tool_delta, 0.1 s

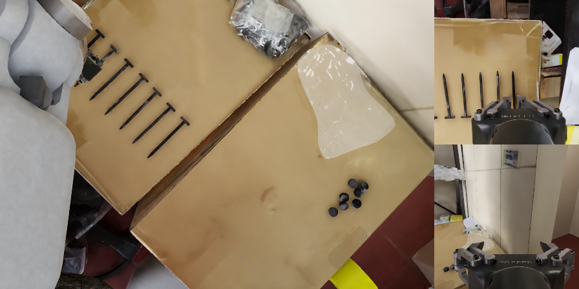R 482 524 -184, -25 25 93, 97 0 26, 102. L -121 715 108, 0 99 14, -69 -10 72, 12. Camera 729, 12 99 -6, 99 -12 0

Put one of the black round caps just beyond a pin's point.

L500504498500500500501
